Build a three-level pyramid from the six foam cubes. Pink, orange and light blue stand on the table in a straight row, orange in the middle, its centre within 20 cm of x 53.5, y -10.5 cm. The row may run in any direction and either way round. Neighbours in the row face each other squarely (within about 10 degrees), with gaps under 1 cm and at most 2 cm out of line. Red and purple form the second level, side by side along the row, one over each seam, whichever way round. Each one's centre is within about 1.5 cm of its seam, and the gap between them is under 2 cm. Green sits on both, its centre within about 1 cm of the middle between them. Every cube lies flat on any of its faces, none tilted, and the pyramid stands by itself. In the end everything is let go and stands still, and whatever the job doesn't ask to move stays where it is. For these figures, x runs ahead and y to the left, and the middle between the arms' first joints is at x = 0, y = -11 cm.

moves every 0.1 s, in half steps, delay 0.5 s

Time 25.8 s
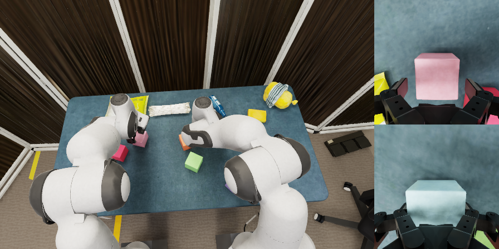C563 R509775372500600500536500407066e544639289 L427765371500600500474500403085e432634275

R505428489 L502534502
R515410472 L502518504
R525400456 L500508504
R530404447 L500502504
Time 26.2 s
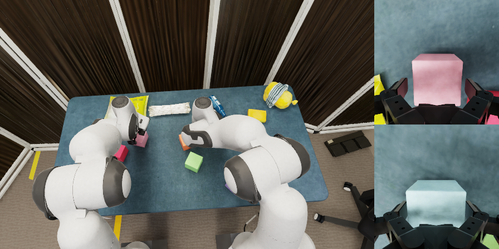C563 R509775372500600500536500407085e544639288 L426770371500600500474500403085e432636278

R541422424496494500500 L502500502500498500469
R551440405496488500500 L502500502500498500469
R554456393494484501500 L502500500500498500472
R559470386494482501500 L502500500500498500482
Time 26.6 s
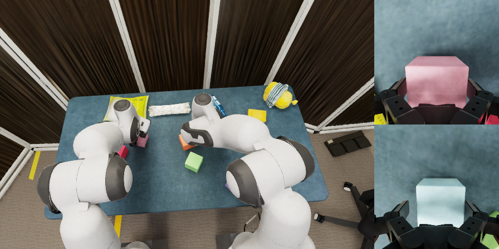C563 R509766373500600502536501407084e546635284 L427776371500600500474500403085e431638281

R559478386496480502500 L502502498498498500488
R559486386496480504500 L503480494498498500488
R559490388498480504500 L503456490498498500488
R558494390500480504500 L503430494
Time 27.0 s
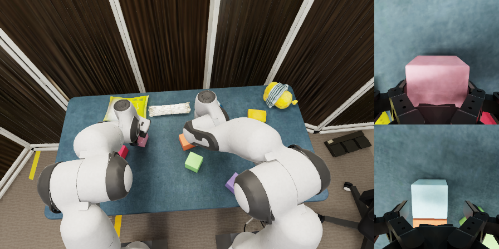C563 R514757367502600502538501407084e549629275 L426776371500600500474500403066e431638281

R558496392502480504500 L503406494
R558496392502480504500 L503418492
R560496390501480506500 L504440486
R560494394501480506500 L502466482
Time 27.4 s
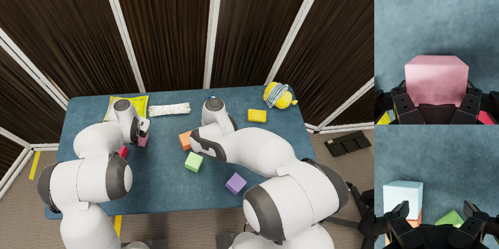C563 R522756354502600499545498411084e552624265 L426776372500600501474501403066e431638280

R562494394502480504500 L502484478
R562496394502480504500 L502490478
R560496398502480504500 L502490478
R560500396501480506500 L502490478
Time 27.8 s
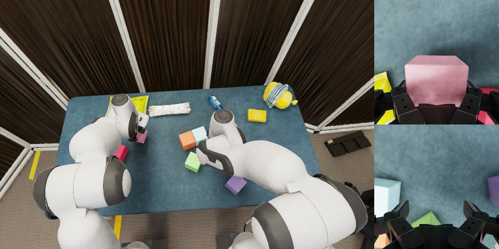C563 R529757342503600499552498415084e554621255 L426766374500600502474502403066e432635277

R558500398501482506500 L502490480
R553502403503482506500 L502490480
R541500422503486506500 L502490480
R531508435504488504500 L502490480
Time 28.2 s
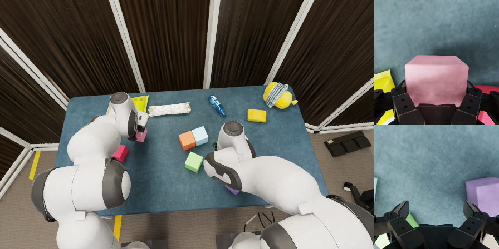C563 R537758329503600499559497419084e557619244 L426765374500600502474502403066e432634276

R526514447504490504500 L502490480
R523520454502490504500 L502488482
R523522458502490504500 L502488486
R522520464502490504500 L503490490
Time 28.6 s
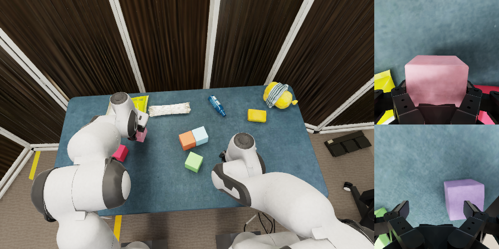C563 R544758319503600499564497423084e559619235 L426765374500600502474502403066e432634276

R520516468502492504500 L503494492
R517514470500492504500 L503496492
R517514470500492502500 L503498492
R517514474496492502500 L503498492
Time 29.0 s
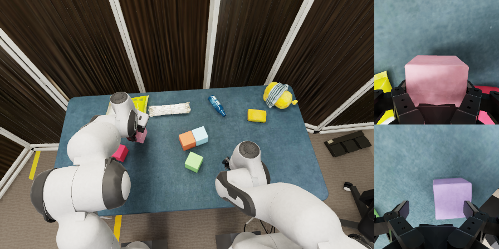C563 R547760314502600500567498425084e560619230 L426765372500600500474500403066e432634276

R515512477498492502500 L503498492
R514510481498494502500 L503498492
R512508483498494502500 L503498494
R512508483498494502500 L502498496
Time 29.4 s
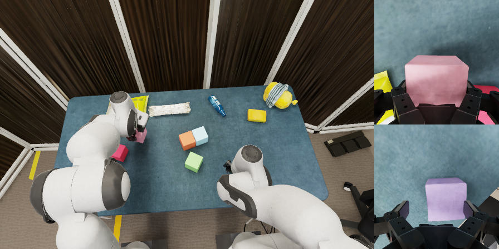C563 R549763311501600499568498427084e560619230 L426764372500600500474500403066e432634276

R510508483498494502500
R510508483498494502500
R510508485498494502500
R510508485498494502500
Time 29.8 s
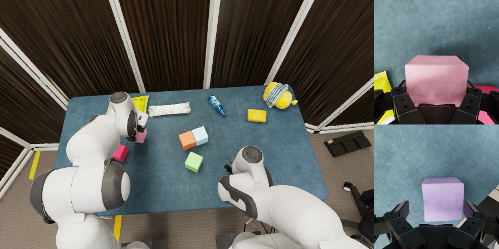C563 R549763310502600499568498427084e560619230 L426764371500600499474499403066e432634275

R510508485498494502500
R510508485
R510508485
R509506487
R507504491
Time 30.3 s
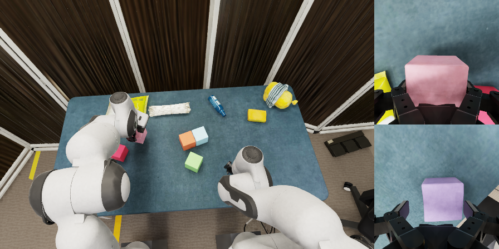C563 R549763310502600499569498427084e560619230 L427764371500600499475499403066e432633275

R503502494
hold
hold
hold
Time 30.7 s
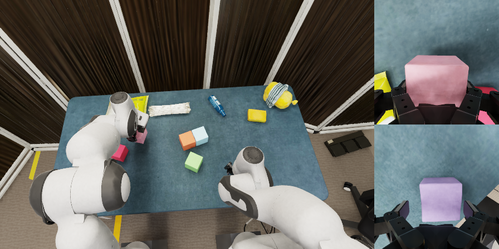C563 R550764309501600498570497428084e561619230 L427764371500600499475499403066e432633275

hold
R509512507 L525502491502490500490
R519524512504498502500 L552506482502478500490
R519542512 L576508472502468502490
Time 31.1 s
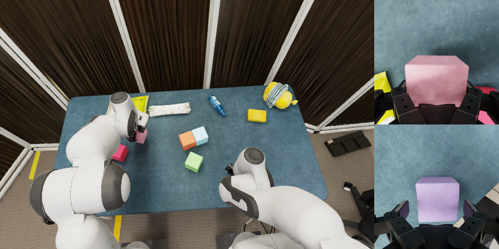C563 R550764308501600497570497429084e561619230 L427764371500600499475499403066e432633275

R513556508 L590510470502464502490
R506558503 L594510472504462502490
R502556500498500500500 L589510474506462503490
R500542502 L583510473506462503490
R500530504 L581512473506462503490
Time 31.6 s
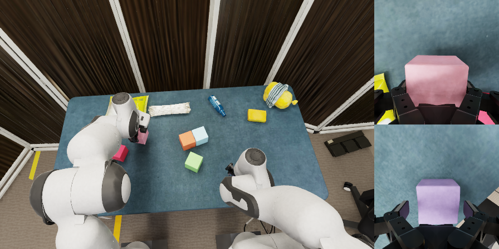C563 R552765309500600499571499429084e561619232 L430764369501600498482499402066e433633274

R497518506500500500469 L580510473506460503490
R497510508500500500469 L579510475506460503490
R497504508500500500472 L581516477506464503490
R497502508500500500481 L583520481506466503490
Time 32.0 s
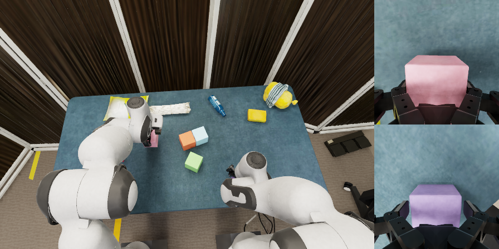C563 R553773309500600500571500430084e560619243 L447766364500600498503498400066e438632272

R497502508500500500487 L574522486506472503490
R497484510500500500487 L562534501506482501490
R497470510500500500487 L547544515506490501490
R497460512 L533552526504496500490
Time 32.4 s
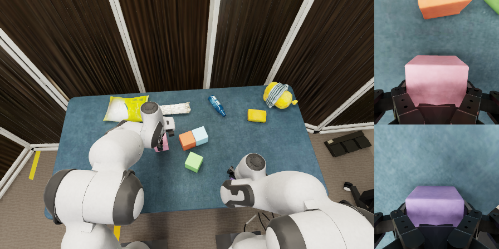C563 R553775309500600500571500430069e559619247 L459767359500600498521498402066e442631271

R497462510 L521548526
R497458508 L515538530
R497458506 L511526529
R498460504 L509518529
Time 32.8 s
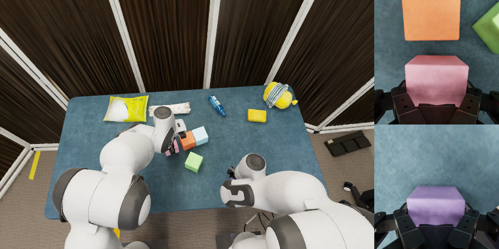C563 R553775309500600501571501430066e559619246 L471770355500600498534498406066e446632271

R498462504 L509514527
R498464504 L509514525
R498466504 L507514525
R500468504 L506514521
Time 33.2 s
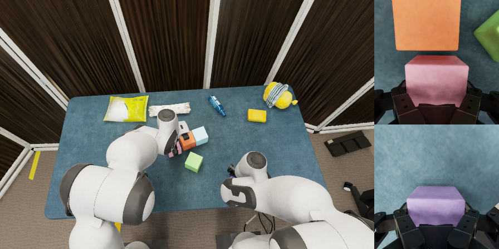C563 R553771310500600501571501430066e560619240 L473774355500600498535498406066e448633273

R500470504 L502512516
R500476502 L501508512
R500480502 L499506510
R500486500 L499504510
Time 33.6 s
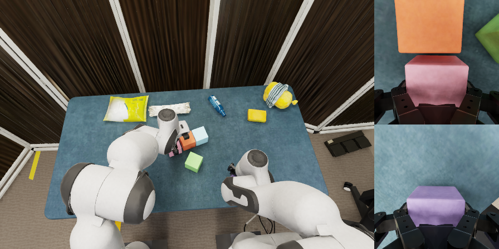C563 R553767311500600502571501430066e561619235 L474774356500600499535499406066e448634274

R500488500 L497504508
R500490500 L497504508
R500490500 L497504508
R500490500 L497504508
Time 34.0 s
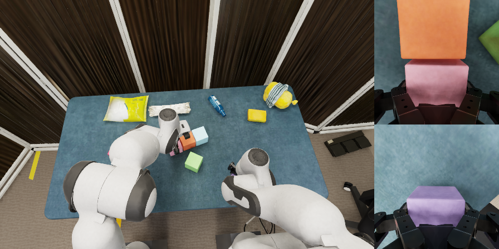C563 R553765311500600502571502430066e561619232 L474775357500600499535499406066e448635275

R500490500 L497504508
R500490500 L497504508
R500490502 L497504506
R500492502 L498502504
R500496502
hold
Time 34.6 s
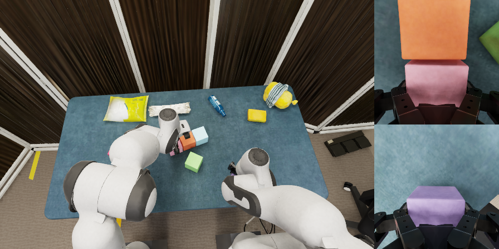C563 R553764311500600502571501430066e561619231 L474775358500600499535499406066e448635275

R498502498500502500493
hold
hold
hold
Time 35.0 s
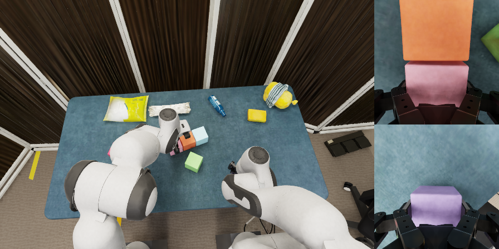C563 R553763311500600501572501430063e561619230 L474776358500600499535499406066e449635276

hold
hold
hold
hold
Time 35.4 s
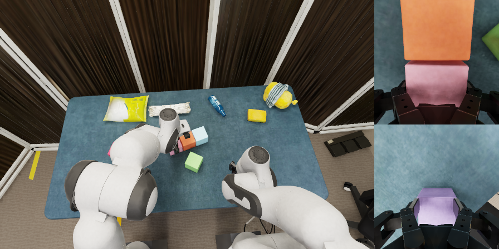C563 R553763311500600501571501430053e561619229 L474776358500600500535500406066e449635276

R498502498500502500532 L500502500500500500519
R498502498500502500532 L500504500500500500519
R491504491496500504528 L500504500500500500519
R486506482491500507520 L500502500500500500510
R477508475489500511512 L498472496
R469510474488500515500 L497442494
R470508477490498515500 L495426489
R474506481493498511500 L477410485
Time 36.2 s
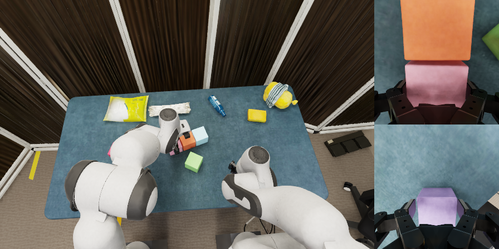C563 R553763311500600501571501430069e561619229 L474776358500600500535500406079e449635276

R480506484495496509500 L462404480498502502500
R485506488497496508500 L434418475496512502500
R487504492499496506500 L413436470496520502500
R491504495499496506500 L399452465494528501500
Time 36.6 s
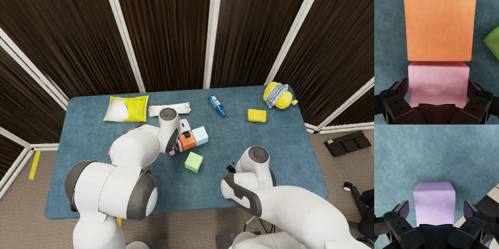C563 R551764308497600496569499428085e562619229 L474774360500600501535501406085e448635275

R490502497499496506500 L392468460494530501500
R490502497499496506500 L392478456494532499500
R490502497499496506500 L398482455494534499500
R490502497499496506500 L400486455494534499500
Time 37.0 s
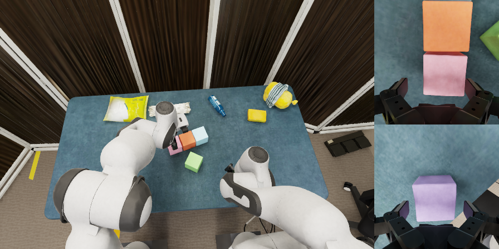C563 R549764306495600494569499428085e563619230 L469762361500600503533503406085e445630268

R492502497499496506500 L402488457494534497500
R494502497 L404488459496534498500
R496502498 L404490459496534498500
L406490459496534498500
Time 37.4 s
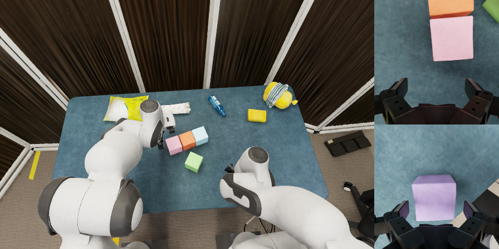C563 R549764306495600494569499428085e563619230 L455759361499600502523503403085e441628265

L410490462498532496500
L409492464498532496500
L409492464498534496500
L411492466500532496500
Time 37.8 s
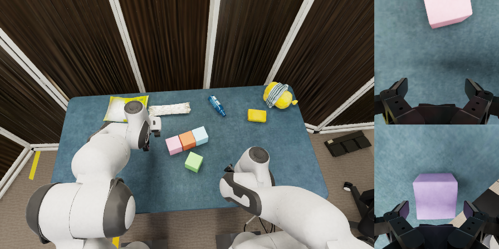C563 R548764306493600493570500428085e563619230 L438759358498600501507501400085e437627263

L413496466501532494500
L421498469501530494500
L435500471501528494500
L448502476501524494500
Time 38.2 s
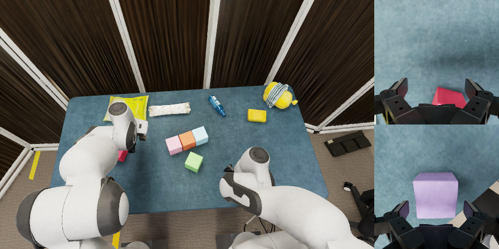C563 R548764306492599493570500429085e563619230 L423759356497600500493500400085e433626262

L470502481501518494500
L482510482501514494500
L488518485501512494500
L489522487501510494500
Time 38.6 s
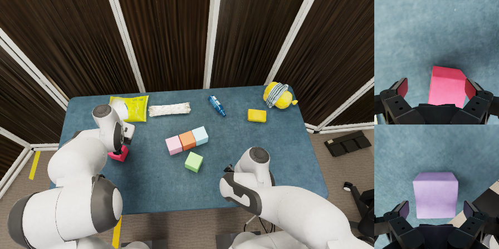C563 R548764306492599493570500429085e563619230 L409759354497600500480499402085e430626262

L489524487501510492500
L489522487501508492500
L489520487501508494500
L489518489503508494500
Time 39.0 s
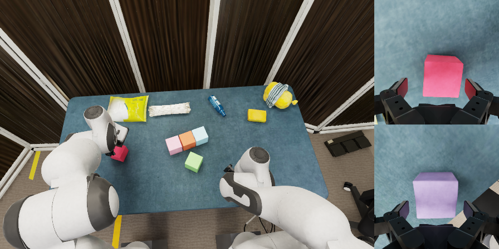C563 R548764306492599493570500429085e563619230 L404760353497600500474499403085e429626262

L493516489503508494500
L497512490501506494500
L501510488501504494500
L503506490501504494500
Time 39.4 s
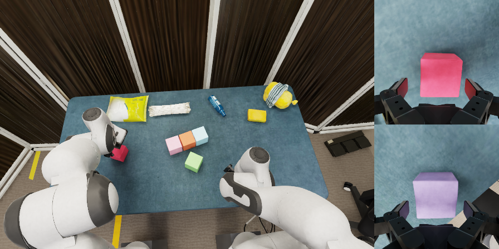C563 R548764306492599493570500429085e563619230 L402762352497600500471499404085e428627264

L503504490501504494500
L503502490501504494500
L503502490501504494500
L503502490501504494500
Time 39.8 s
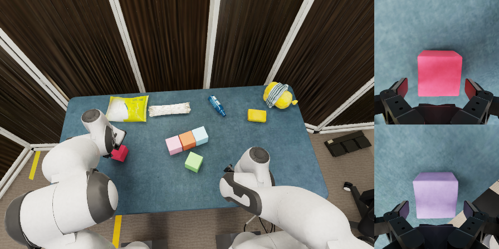C563 R548764306492599493570500429085e563619230 L400764352497600500470499405085e427628265

L503502490501504494500
L503502490501504494500
L503502490501504494500
L503502492
L505500494
L506498497
L508498499
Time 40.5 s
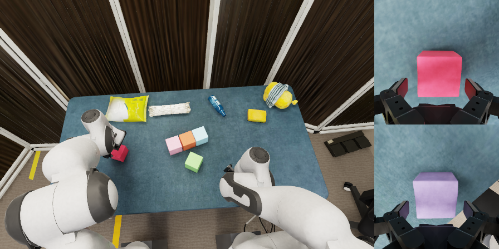C563 R548764306492599493570500429085e563619230 L400765352498600500469499405085e427628265

L508498499
R502512504 L510512499
R503526506500496500500 L512524501
R503542506 L512542501
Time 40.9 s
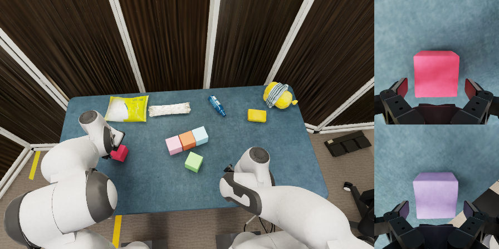C563 R548765306492599493570501429085e563619230 L400765351499600500468500405085e427628265

R502556502 L510554501
R502556500 L508554501
R502552500 L506550501
R502538502 L506534503
R501526506 L506522505
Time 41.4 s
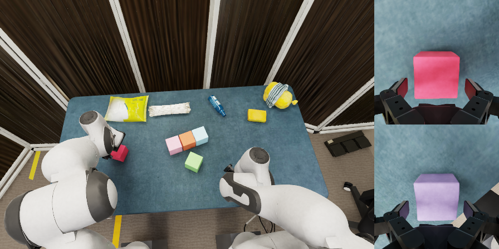C563 R548766306492600494571502429085e563619234 L400767351500600500468500405085e427629266

R499514508500498500469 L505510507502500500469
R499506510500498500469 L505504507502500500469
R497502508500498500472 L507502507502500500472
R497500508500498500481 L508502505502500498482
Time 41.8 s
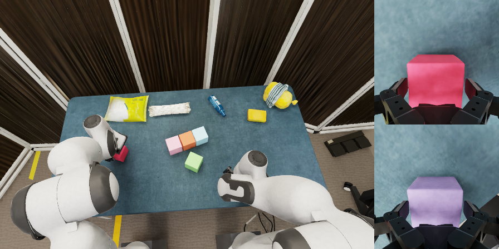C563 R548774305492600494571501430085e561619243 L400774350500600499468499405085e426631270

R497500508500498500487 L508502505502500498487
R497500508500498500487 L508502505502500498487
R497464510500498500487 L508466501500500500487
R497428512 L508430499
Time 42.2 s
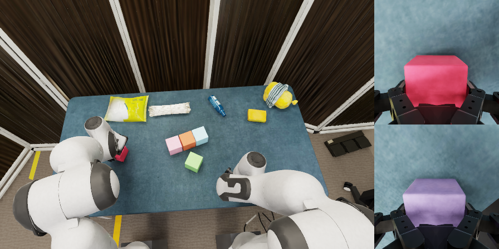C563 R549776306493600493571501430067e560619248 L400776350499600500468500405067e426632272

R497414512 L508416501
R499410510 L506412499
R502432504 L507432495
R504456496 L505456491
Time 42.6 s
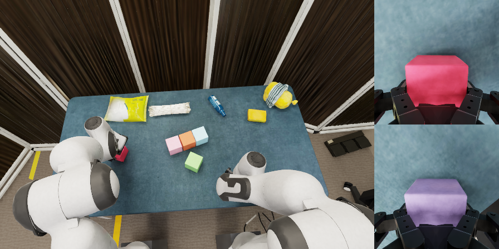C563 R548776306493600494571501430066e560619245 L400776350499600500469500405067e426631271

R505476492 L504476486
R507488491498504496490 L502488486494500501490
R507492489496502496490 L502490486494500501490
R507492489496502496490 L502490486494500501490
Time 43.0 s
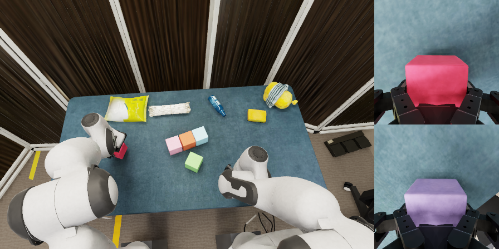C563 R547766308491599494572502431066e563619237 L401766352500600503468503405067e427629267

R507492491496502496490 L502490486494500501490
R507492491498502496490 L502490486494500501490
R507492491498502496490 L501488488
R507492491498502496490 L501488494
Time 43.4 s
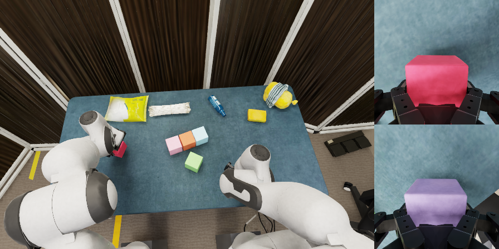C563 R547764309490599494572503431066e564619232 L401765353500600503468503405067e427628265

R507492493498502496490 L500490496
R507490493498502496490 L500492498
R505490492 L500496498
R505492492 L500496498
R505492492 L500496498
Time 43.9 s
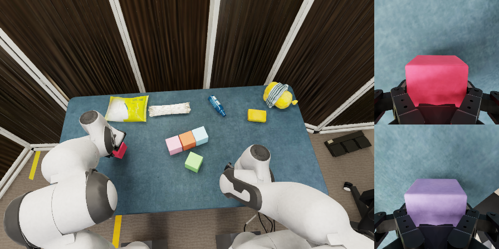C563 R547764309490599494572503431066e564619232 L401764351500600501467501405067e427627264

R505492492 L500496498
R505492492 L500496498
R505492494 L500496498
R505492494
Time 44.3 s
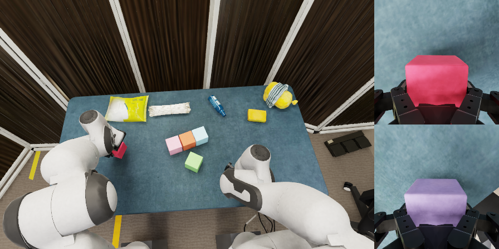C563 R547764308491599494572503431066e564619232 L401764351500600500467501406067e427627264

R505492494
R505492494
R505492494
R503492494
R500494496
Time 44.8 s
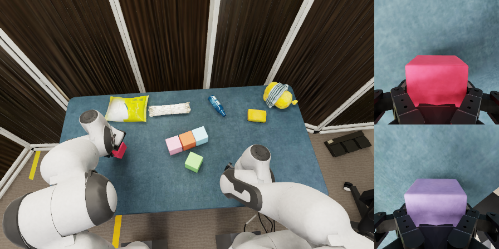C563 R548764308491599494572503431066e564619232 L401764351500600500468500405067e427627264

R500496496
hold
hold
hold
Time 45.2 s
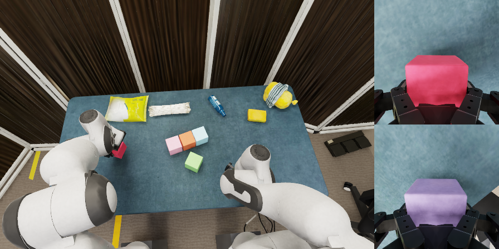C563 R548764308492599493572501431066e564619231 L401763351500600500469500405067e427627263

hold
hold
hold
hold
